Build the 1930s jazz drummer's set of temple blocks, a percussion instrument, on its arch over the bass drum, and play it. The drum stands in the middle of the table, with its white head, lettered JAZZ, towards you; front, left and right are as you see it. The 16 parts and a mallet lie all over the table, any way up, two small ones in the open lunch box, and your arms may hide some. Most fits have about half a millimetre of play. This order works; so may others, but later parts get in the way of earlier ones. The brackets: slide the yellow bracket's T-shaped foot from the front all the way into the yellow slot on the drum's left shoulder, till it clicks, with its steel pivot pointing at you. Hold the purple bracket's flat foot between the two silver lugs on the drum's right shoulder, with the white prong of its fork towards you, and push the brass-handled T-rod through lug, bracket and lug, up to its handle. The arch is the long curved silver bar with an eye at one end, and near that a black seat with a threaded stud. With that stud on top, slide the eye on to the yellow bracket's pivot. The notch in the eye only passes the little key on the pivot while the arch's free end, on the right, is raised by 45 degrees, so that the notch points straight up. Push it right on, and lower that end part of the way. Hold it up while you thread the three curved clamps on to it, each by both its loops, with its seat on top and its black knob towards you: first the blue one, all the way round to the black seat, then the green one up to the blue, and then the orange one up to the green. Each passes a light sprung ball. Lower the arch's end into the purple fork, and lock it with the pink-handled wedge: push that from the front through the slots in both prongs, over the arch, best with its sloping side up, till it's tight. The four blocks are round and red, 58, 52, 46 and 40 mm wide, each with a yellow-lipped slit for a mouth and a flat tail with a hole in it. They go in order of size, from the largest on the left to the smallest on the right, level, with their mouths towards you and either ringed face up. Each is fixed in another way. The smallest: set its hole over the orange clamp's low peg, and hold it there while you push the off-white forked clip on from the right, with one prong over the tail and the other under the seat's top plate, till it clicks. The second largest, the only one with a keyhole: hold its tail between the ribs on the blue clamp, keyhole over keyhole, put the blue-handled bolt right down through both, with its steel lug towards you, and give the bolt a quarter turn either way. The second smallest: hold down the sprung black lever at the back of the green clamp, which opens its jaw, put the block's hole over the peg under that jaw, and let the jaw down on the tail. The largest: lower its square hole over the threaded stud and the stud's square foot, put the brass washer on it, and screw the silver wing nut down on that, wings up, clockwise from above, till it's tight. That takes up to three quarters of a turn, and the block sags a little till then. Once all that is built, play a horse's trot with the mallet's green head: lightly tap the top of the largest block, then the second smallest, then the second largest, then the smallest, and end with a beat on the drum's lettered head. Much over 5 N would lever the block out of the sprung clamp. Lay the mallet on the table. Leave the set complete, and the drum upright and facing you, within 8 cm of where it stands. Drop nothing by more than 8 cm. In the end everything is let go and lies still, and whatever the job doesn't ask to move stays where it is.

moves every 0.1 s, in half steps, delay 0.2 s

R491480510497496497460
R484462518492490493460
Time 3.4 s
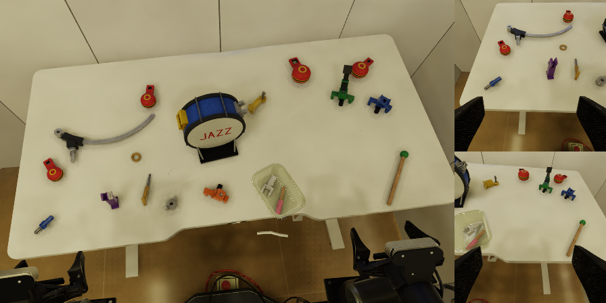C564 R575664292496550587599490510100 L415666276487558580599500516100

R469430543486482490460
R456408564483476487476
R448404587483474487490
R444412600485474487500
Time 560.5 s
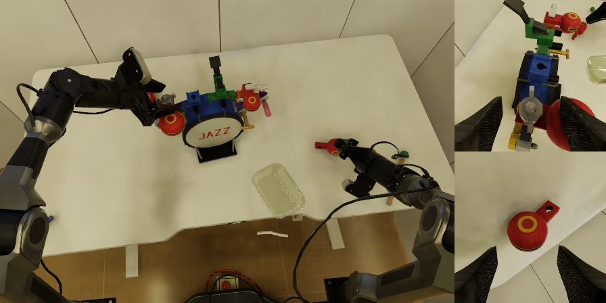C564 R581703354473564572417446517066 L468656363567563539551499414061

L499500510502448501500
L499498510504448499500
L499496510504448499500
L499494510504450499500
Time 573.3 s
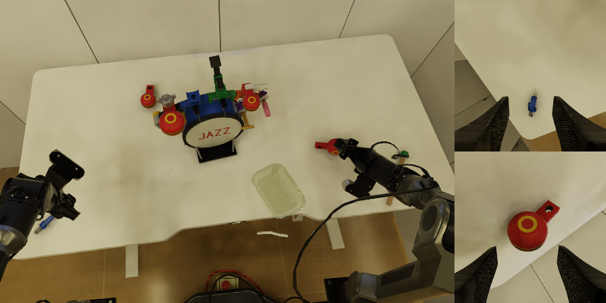C564 R581703354473564572417446517066 L398687312472592527578538451046

L464546473484510504500
L468542474486508504500
L475534480489506503500
L478528483491506504500
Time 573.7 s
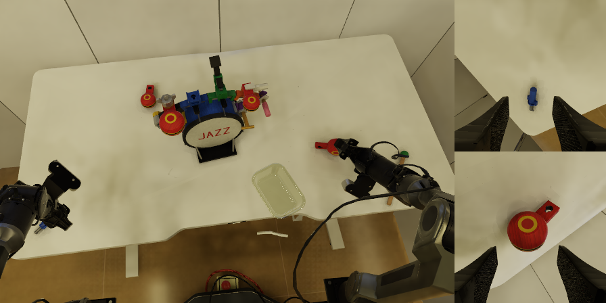C564 R581703354473564572417446517066 L393693309472594521575535444046

L480522484493504504500
L484520485493504502500
L485518487493504502500
L487516488494504500500
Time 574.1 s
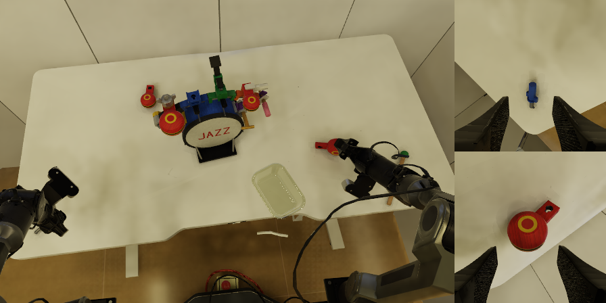C564 R581703354473564572417446517066 L390697307471594518573534440046

L487516488493502502500
L487516486495502503500
L491514489
L494508492
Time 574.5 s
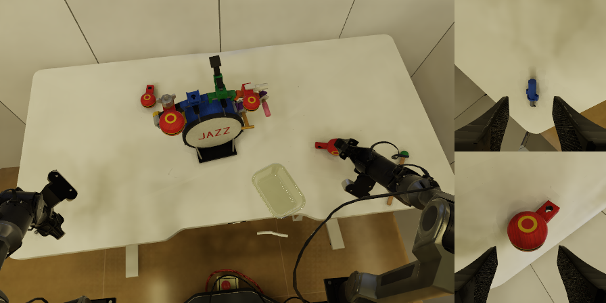C564 R581703354473564572417446517066 L388699306470594517570534437046

L495506494
L498504493
L498504493
L498504493
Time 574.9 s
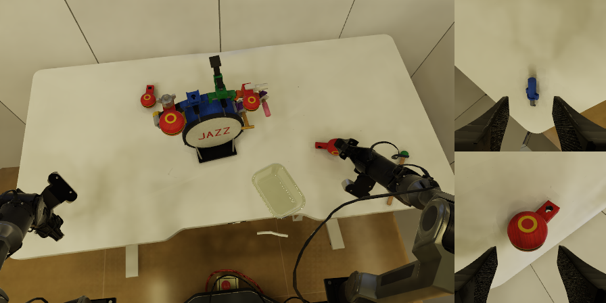C564 R581703354473564572417446517066 L388699305470594517570534437046

L498504493
L498504493
L497504495
L499504498
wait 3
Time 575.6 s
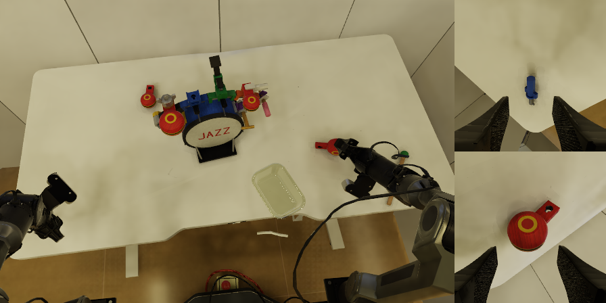C564 R581703354473564572417446517066 L388700305470594516570533437046

L499506502493498502485
L497512503486496504486
L494518507474494509493
L493518510469492512500
L495512509474494511500
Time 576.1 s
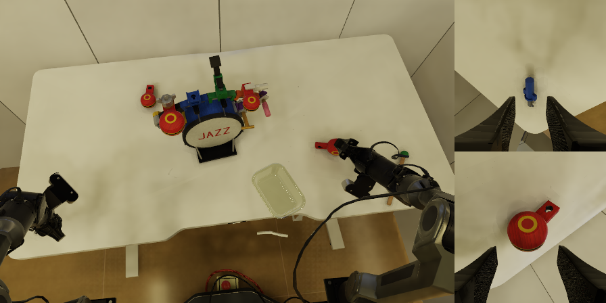C564 R581703354473564572417446517066 L387702305468594510571531436033

L496510507478494510500
L496508505480494511500
L496508507478494510500
L496506507480494511500
